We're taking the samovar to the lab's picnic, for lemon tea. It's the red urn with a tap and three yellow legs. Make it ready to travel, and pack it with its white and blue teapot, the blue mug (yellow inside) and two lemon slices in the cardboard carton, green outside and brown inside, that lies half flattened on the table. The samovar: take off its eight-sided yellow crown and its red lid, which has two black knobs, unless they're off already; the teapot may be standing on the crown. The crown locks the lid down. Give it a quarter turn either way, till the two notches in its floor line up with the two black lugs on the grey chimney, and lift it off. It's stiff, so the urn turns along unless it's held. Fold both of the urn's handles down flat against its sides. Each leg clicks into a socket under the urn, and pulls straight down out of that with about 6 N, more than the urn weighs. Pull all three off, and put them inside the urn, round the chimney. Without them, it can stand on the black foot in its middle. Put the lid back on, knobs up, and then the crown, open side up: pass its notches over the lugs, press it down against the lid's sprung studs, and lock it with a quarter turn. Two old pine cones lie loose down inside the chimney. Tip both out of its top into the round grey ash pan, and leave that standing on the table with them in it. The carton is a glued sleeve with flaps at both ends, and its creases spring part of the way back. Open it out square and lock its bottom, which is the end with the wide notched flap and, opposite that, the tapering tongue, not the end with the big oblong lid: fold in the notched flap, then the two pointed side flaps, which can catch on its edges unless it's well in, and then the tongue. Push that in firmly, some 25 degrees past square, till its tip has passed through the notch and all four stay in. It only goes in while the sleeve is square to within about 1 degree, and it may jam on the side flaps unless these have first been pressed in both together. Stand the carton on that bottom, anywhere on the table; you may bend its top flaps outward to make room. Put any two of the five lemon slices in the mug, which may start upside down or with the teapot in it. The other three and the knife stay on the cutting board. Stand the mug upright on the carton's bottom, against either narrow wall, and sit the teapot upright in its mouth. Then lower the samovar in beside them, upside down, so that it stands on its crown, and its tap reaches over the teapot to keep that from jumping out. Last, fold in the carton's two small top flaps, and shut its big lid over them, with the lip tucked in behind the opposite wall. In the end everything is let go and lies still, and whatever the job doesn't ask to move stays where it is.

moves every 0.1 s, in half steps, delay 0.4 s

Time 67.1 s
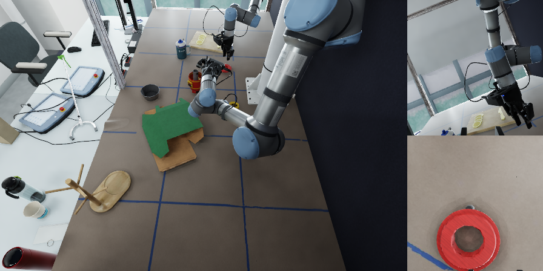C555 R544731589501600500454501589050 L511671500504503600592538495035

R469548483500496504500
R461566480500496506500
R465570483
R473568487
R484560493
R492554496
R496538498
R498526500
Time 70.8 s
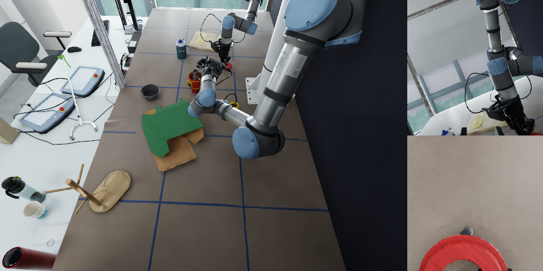C555 R539739586499600500452499588028 L511671500504503600592538495035

R463278439452468506490
R446294410430454511490
R431326385409442520490
R420354365395434528490
R425388377401438532490
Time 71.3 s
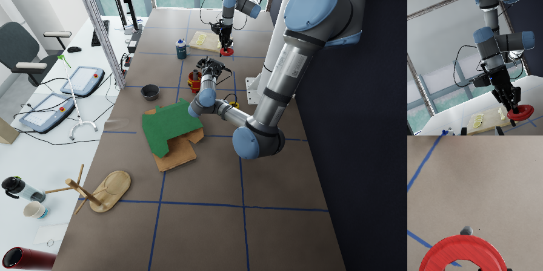C555 R538707584499600496450503586028 L511671500504503600592538495035

R434414395413446534490
R442432412423454533490
R449444422431462533490
R440438406422462543490
R431430389410462552490
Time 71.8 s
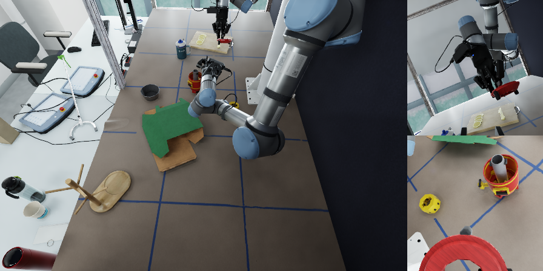C555 R528682566497588452427531562028 L511671500504503600592538495035

R421422373398462562490
R414414365389466571490
R419416373393472570490
R425420381399480568490
R442434404416486555490 L500500502
